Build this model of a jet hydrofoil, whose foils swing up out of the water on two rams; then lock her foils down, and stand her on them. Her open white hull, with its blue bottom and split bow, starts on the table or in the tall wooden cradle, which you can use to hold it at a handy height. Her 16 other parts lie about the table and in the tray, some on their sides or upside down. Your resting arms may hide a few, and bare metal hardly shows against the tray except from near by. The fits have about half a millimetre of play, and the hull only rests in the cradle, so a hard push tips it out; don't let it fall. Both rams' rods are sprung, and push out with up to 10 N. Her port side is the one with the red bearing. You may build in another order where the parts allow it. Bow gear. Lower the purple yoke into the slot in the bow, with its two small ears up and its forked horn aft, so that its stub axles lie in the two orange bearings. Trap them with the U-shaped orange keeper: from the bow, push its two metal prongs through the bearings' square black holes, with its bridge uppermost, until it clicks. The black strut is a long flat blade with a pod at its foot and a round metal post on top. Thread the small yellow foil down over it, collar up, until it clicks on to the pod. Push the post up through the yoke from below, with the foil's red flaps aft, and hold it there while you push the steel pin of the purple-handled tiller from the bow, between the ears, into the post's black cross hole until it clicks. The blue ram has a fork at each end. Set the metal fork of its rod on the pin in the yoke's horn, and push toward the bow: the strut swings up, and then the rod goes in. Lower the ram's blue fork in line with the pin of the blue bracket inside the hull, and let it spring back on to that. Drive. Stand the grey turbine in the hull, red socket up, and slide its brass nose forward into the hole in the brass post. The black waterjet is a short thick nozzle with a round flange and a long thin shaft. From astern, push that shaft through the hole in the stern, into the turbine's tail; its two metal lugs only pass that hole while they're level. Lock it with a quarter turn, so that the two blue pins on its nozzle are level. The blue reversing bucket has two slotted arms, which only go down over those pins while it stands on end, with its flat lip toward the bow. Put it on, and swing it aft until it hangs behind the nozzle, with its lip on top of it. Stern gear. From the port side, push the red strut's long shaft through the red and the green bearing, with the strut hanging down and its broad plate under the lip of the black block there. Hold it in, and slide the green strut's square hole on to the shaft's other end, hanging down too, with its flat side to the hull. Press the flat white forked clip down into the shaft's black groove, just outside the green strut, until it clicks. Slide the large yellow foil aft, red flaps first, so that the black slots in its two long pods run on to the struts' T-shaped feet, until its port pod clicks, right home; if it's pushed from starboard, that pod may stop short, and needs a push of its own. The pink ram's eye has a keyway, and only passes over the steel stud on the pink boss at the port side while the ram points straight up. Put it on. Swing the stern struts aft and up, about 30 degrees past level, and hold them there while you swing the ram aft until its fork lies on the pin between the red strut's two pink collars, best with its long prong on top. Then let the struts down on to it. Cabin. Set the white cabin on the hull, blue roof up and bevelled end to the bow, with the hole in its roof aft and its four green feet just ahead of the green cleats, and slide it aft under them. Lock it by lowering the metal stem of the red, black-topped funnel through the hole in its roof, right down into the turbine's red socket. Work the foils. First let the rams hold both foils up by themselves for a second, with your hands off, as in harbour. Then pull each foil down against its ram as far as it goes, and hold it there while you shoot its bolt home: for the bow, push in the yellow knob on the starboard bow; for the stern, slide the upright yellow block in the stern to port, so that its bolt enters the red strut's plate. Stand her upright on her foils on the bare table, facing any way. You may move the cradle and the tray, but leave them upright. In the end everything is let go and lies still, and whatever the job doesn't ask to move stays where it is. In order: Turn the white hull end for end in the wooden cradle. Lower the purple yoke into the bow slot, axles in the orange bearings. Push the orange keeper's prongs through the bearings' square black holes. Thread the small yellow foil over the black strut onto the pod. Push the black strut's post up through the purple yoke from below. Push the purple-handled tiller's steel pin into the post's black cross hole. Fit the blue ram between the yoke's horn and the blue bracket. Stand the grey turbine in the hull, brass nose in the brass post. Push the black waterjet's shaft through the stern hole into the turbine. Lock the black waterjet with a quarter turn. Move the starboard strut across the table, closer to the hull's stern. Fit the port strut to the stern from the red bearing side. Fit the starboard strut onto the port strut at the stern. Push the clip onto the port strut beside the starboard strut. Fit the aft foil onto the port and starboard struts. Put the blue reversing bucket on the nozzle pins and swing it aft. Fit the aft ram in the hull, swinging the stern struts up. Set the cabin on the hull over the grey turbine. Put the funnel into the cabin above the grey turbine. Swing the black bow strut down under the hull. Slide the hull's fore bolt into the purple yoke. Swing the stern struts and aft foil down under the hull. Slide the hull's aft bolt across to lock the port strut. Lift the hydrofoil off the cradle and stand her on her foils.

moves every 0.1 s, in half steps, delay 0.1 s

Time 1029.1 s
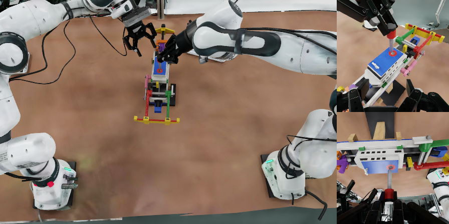C565 R490712411432573501496497400020e620635335 L478727430543569442420499440075e368670381

R494488491507498508490
R494488491507498508490
R494488491507498508490
R494488491507498508490
R496488491505498507490
R501490491504498505490
R506492493
